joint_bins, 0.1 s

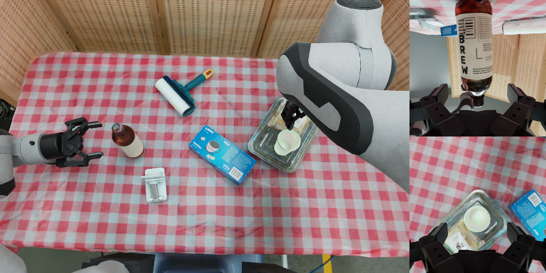R joints -23 -1 24 -128 -4 113 119, 460 -264 228, -24 -7 -97, -31 95 0, 85. L joints 32 36 12 -127 -65 75 -57, 405 311 136, 23 -97 2, 97 23 2, 85. Camera 161 -8 874, 35 1 -94, 7 -100 1

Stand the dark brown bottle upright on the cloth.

128 128 128 128 128 128 128 255 131 127 130 131 131 124 126 254
